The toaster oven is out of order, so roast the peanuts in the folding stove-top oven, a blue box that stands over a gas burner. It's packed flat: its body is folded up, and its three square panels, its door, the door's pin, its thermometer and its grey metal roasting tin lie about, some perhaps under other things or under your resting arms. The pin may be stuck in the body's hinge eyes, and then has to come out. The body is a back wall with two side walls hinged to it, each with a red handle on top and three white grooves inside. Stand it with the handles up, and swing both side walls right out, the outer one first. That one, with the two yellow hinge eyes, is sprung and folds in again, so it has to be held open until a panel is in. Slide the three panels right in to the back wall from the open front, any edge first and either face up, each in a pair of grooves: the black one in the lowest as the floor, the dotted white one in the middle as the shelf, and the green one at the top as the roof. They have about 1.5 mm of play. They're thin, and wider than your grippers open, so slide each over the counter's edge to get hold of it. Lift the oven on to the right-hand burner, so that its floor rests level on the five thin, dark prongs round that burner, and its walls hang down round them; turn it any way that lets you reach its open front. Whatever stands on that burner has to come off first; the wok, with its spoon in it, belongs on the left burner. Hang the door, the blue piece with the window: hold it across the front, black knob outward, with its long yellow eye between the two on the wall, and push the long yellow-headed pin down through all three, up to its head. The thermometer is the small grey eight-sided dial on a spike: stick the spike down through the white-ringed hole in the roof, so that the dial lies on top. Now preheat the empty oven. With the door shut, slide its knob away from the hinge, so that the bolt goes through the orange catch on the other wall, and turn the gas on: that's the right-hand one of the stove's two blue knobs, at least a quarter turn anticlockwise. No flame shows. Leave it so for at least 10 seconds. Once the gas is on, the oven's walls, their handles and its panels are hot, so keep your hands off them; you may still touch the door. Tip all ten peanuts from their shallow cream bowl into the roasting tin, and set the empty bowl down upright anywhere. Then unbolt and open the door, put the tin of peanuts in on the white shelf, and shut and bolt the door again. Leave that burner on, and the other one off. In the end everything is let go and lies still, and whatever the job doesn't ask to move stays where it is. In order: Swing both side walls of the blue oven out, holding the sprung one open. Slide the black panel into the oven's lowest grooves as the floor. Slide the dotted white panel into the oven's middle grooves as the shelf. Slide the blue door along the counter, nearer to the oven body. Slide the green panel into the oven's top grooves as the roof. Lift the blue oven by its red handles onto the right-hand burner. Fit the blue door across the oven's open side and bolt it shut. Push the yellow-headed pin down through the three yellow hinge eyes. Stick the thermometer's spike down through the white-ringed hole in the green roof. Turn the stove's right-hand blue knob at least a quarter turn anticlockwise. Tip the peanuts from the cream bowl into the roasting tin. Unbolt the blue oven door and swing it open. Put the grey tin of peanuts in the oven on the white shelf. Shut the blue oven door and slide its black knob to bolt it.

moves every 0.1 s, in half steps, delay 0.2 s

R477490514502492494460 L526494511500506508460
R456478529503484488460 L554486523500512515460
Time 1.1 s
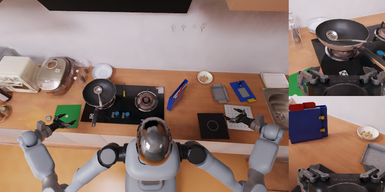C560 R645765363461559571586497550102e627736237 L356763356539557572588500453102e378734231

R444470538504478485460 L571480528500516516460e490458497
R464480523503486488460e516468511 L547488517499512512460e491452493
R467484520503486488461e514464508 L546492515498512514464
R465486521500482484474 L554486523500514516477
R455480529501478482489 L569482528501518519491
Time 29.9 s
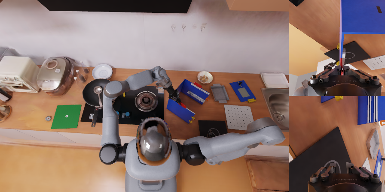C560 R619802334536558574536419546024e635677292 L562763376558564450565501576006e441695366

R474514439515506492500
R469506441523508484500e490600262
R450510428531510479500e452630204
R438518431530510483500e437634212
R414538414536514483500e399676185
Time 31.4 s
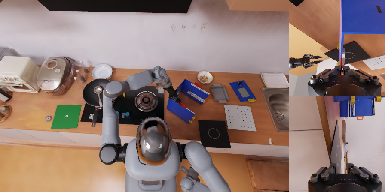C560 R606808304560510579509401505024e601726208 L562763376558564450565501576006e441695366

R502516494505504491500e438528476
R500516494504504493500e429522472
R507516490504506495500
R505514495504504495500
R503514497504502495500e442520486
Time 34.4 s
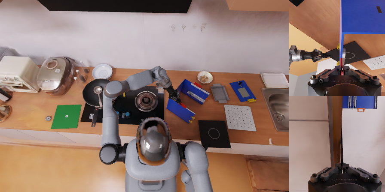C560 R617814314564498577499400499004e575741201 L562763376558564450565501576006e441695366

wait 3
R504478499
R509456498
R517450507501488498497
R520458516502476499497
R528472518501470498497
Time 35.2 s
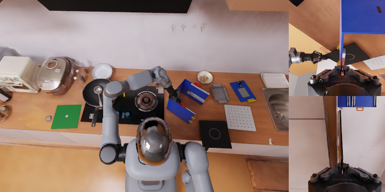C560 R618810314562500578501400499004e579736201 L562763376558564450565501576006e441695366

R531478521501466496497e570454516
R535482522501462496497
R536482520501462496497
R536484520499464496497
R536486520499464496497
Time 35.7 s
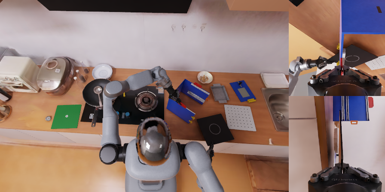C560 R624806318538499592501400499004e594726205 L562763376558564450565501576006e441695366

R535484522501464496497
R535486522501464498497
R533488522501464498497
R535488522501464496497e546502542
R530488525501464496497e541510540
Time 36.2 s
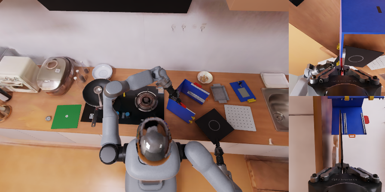C560 R633803323503499600502400499004e613720216 L562763376558564450565501576006e441695366

R530486527503466497497
R517488521502480499497
R512492522501490498497e503514505
R503494519502492501497e496518499
R508486523504494499497
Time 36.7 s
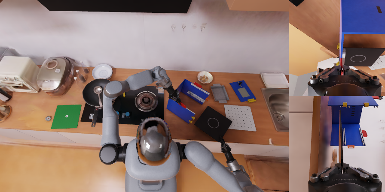C560 R637803328479501598501400501004e623721225 L562763376558564450565501576006e441695366

R500488521502492499497
R501490519502492499497
R501490517502494501497e499512502
R500490516502494501497e498514499
R504488516
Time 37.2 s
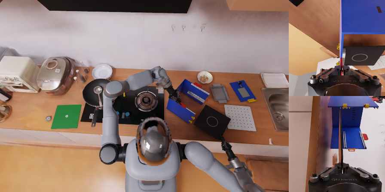C560 R638802332473501596501400501004e623724227 L562763376558564450565501576006e441695366

R503490513
R500492508
R500492506
R498492506
R498492506
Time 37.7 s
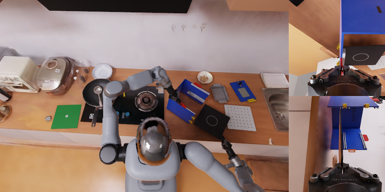C560 R638802333472500596500400501004e623725227 L562763376558564450565501576006e441695366

R498492506
R498492506
R498492506
R499492504
R499494504
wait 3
R497498503
R496498505
R496498505
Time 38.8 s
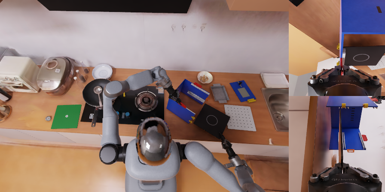C560 R638801334472499596500400500004e623725227 L562763376558564450565501576006e441695366

R496498505
R497498503
hold
hold
hold
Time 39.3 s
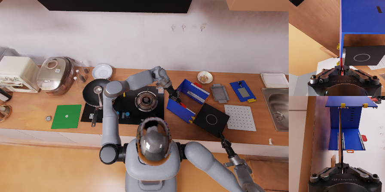C560 R637800335472499596501400499004e623725227 L562763376558564450565501576006e441695366

R495502503502498499497
R492502506
R491502510
R489502509
R489500511
R494500513
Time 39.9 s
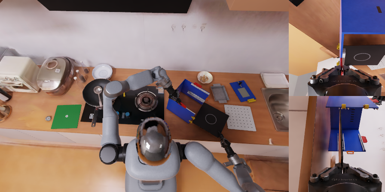C560 R635801337471499596500400498004e623726227 L562763376558564450565501576006e441695366

R490500512
R485498510500502500497
R479498509500504500497
R479498507
R484498506500504500497
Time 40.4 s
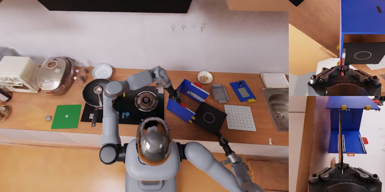C560 R632801339472499596500400499004e623726227 L562763376558564450564501576006e441695366

R487500503
R485500500500504500497
R485500500
R486500498
R486500498500502500497
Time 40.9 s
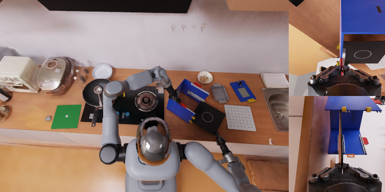C560 R629801340475499597500400499004e621726224 L562763376558564450564501577006e441695366

R485502500
R487502501499502502497
R492500500
R497500497
hold
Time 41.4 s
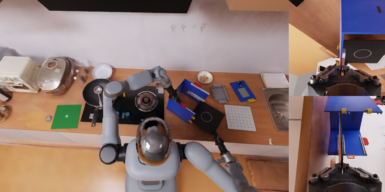C560 R626800341477499597500400499004e620726223 L562763376558564450564501576006e441695366

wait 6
R482502512
R465502521502502501497
R449502535
R444500545
R442498550
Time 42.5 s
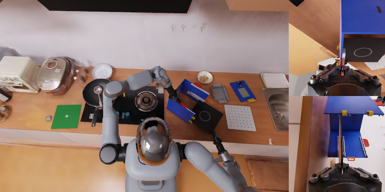C560 R621801344478498598500400498004e619727223 L562763376558564450565501576006e441695366

R441498548
R441498548
R441500548
R465498530
R463498529e509512513
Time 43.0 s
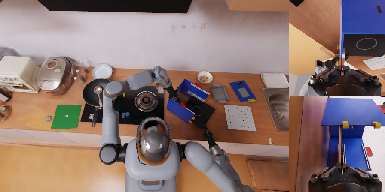C560 R607801356478498598500400498004e619732224 L562763376558564450565501576006e441695366

R451500540e510520517
R443500546
R462500531
R468500524
R470500525
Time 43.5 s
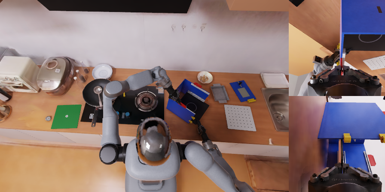C560 R598801364478498598500400498004e619737226 L562763376558564450565501576006e441695366

R471500523
R476500518
R481500515
R484500514
R487500511
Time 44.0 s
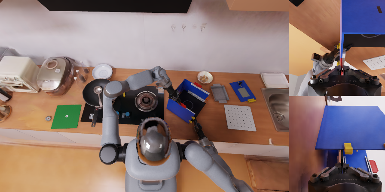C560 R591801369478498598500400498004e620741228 L562763376558564450565501576006e441695366

R489500509
R489500509
R487500509
R489500509
R492500506
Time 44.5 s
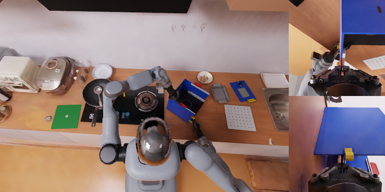C560 R588801371478498598500400498004e619743229 L562763376558564450565501576006e441695366

R497500503
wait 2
R498500501500500500519
R498500501500500500519
R500502500498500499514
R501506498
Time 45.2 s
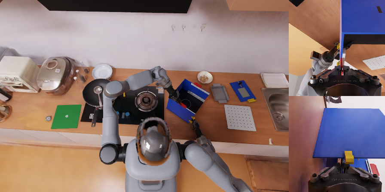C560 R587800372478497597501400497018e619744230 L562763376558564450564501576006e441695366

R502506499
R502506501
R502506501
R502506501
R502506501
R502506499
R502504499
R516504488
R529504477
R542506468
R548506463
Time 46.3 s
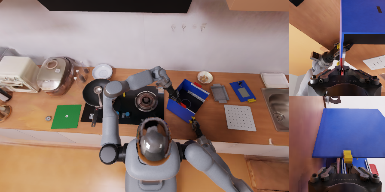C560 R589800370477498597501400498021e620741229 L562763376558564450564501576006e441695366

R557506460
R562506457
R541508472
R537506494498502493500
R543498508499502487500
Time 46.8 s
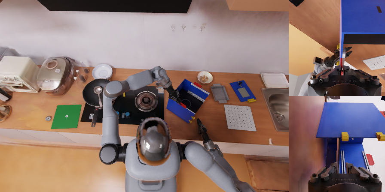C560 R601801361478498597500400498021e620735226 L562763376558564450564501576006e441695366

R559498519497504481500
R568498525496508478500
R571494530496508478500
R543498518497504487500
R543498516497510487500
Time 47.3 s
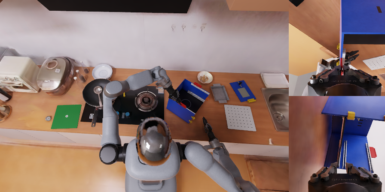C560 R615799366482503598485401501021e622732228 L562763376558564450564501576006e441695366

R560500523493518481500
R555490526494516484500e510488509
R553488525494518486500e512488510
R559494527492522485500
R542492522494516490500
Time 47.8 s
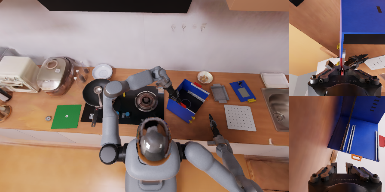C560 R629799372497510599472404509021e624731229 L562763376558564450564501576006e441695366

R543492524494520492500
R558494529490528491500
R535490522493518494500
R535490524492520498500e515496521
R557496526488530499500e521500531
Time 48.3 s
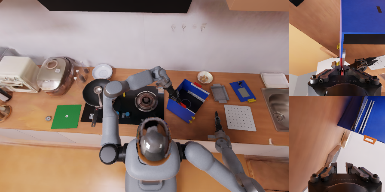C560 R641798377516517597467408522021e625731231 L562763376558564450564501576006e441695366

R554490536489530501500
R557494533489532503500
R553494533488530507500
R551496533487530511500
R553494533486528513500e519520551
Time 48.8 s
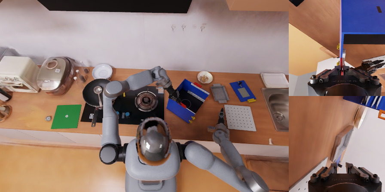C560 R658799384544530584479412543021e631733241 L562763376558564450564501576006e441695366

R555496532487526515500e518520553
R560498529489528518500
R558500529486526519500
R560498529486524521500
R563500528485524523500
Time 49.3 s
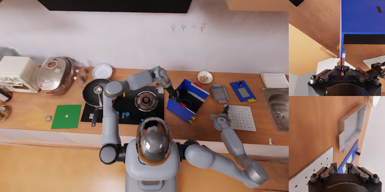C560 R672800391557550566507418556021e637733257 L562763376558564450564501576006e441695366

R563498528485520525500e521470572
R565498527485518525500e519452574
R568500525486516527500
R570498524484514527500
R555490511491510510500
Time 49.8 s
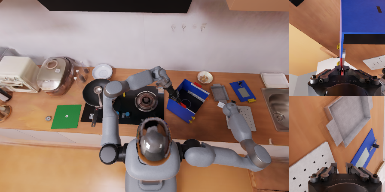C560 R684803399549573548537433564021e642721276 L562763376558564450564501576006e441695366

R556492507489506509500e490420572
R543510508488504520500
R553496511490506514500
R532498503492504508500
R529500502494502507500
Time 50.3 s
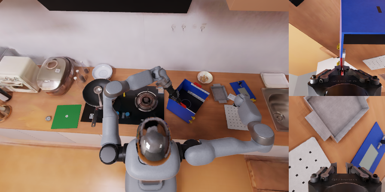C560 R693803403538584539551446567021e642700295 L562763376558564450564501576006e441695366

R521504506495502509500
R528500506494502507500
R522500504494502507500
R520498503496502505500
R518500503496502505500
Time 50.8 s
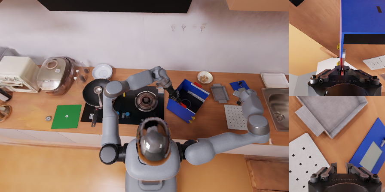C560 R698803404532589534556454569021e639697305 L562763376558564450564501576006e441695366

R516500502496502505500
R517500505496500505500
R512500501
R511498499
hold
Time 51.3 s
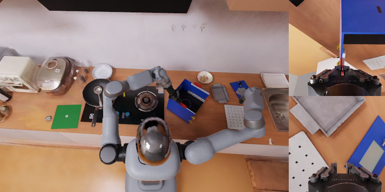C560 R700803405527591532558458570021e638698311 L562763376558564450564501576006e441695366

hold
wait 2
R497528497
R493558496501500502500
R494554492
R502532494
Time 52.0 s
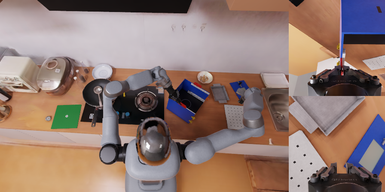C560 R700809405526591533558458570021e637699313 L562763376558564450564501576006e441695366

R501518502
R500518500
R502512492
R500506485
R497506468
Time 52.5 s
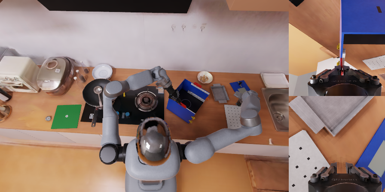C560 R700814405527591533558458570021e637702313 L562763376558564450564501576006e441695366

R496506455
R495506453e521508439
R492508454e519514439
R489508457
R488508455
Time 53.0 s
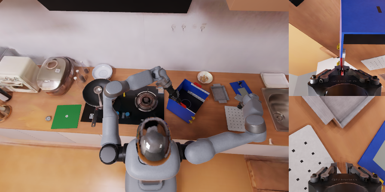C560 R701814397528591532557458570021e640702305 L562763376558564450564501576006e441695366

R490508454
R490508456
R490508456
R490508456
R489508457
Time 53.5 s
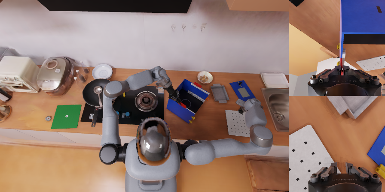C560 R700814386528591532557458570021e643709288 L562763376558564450564501576006e441695366

R487506459
R487508459
R486508461e492542448
R487508459e490528454
R492508454
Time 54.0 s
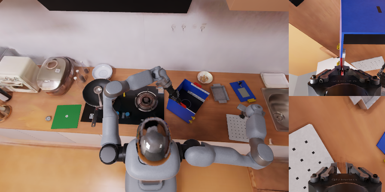C560 R699814376527590533558457569021e643723272 L562763376558564450564501576006e441695366

R492508454
R492508454
R490508454
R490508454
R494508471
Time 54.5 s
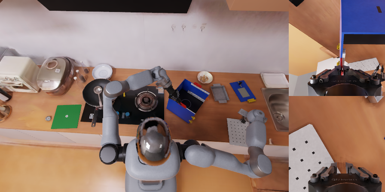C560 R698814365527591533558457570021e640729262 L562763376558564450564501576006e441695366

R496508486e500494492
R497460497e503482497
R497414503
R501430517
R499476510
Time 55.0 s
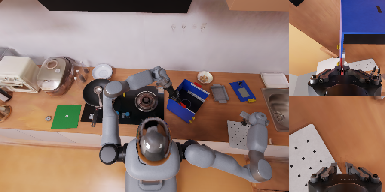C560 R697809361526591531559460570021e639730258 L562763376558564450564501576006e441695366

R499502496
hold
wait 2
R484502475508502492500
R468502452517504482500
R458508449516502486500
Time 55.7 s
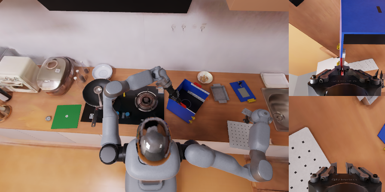C560 R697802362530589534557454568021e636731253 L562763376558564450564501576006e441695366

R454500456516500486500
R458494451519500483500e432520402
R458504451516500488500e435510413
R460502449516502486500
R459498447519502483500
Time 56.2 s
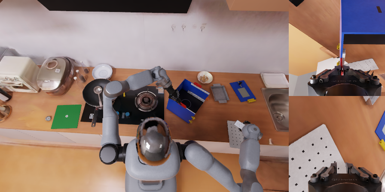C560 R689803349542578546551438559021e623740232 L562763376558564450564501576006e441695366

R458508449516502488500
R457504453516502486500
R457502446519502483500e402498433
R458508449516502488500e416490445
R459508447514502487500
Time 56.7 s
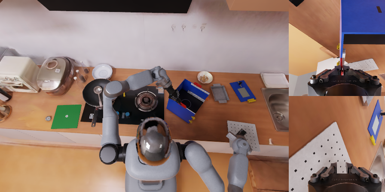C560 R680802335556559558540420544021e599744213 L562763376558564450564501576006e441695366

R457504446519502485500
R461510447516502488500
R463508448516504488500e425476471
R459504445519504485500e431464472
R461514447514502487500
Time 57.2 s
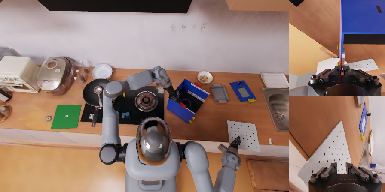C560 R671801323564540565527409530021e576742202 L562763376558564450564501576006e441695366

R466520443514504487500
R468518435519504485500e462474487
R474522443515504490500e493466490
R482536451509502490500
R488532461511502489500
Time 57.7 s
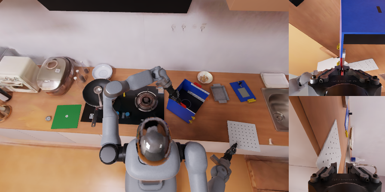C560 R663802309570520568514402514021e564738198 L562763376558564450564501576006e441695366

R492538460511504491500e515508504
R498522479505502495500e542486499
R496528493502500499500
R497524495505500495500
R498528493505502495500e539512509
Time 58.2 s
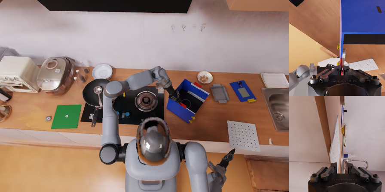C560 R661807303572509569506400506021e567737199 L562763376558564450564501576006e441695366

R500522494505502495500e550500508
R496522501503498497500
R499520496
R499516498503500497500e529506508
R499512498505500495500e537504510
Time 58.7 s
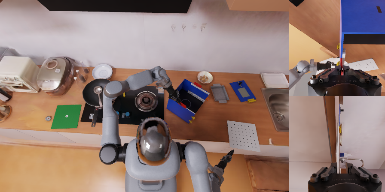C560 R661812302573502568502400501021e573740201 L562763376558564450564501576006e441695366

R498518501
R498512499
hold
hold
hold
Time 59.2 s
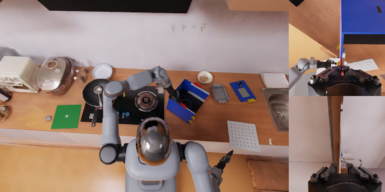C560 R661814301573499568500400499021e578742202 L562763376558564450564501576006e441695366

R518502517
R536502533
R538496535
R530498527
R523500521e532506513
R522498519e532504513
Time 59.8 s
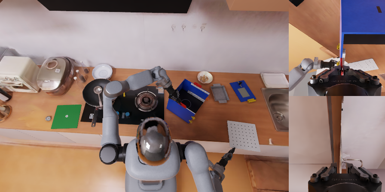C560 R667815307573499569500400499021e582745205 L562763376558564450564501576006e441695366

R517500519
R520502518
R513500512
R505498504
R502500499500502500479
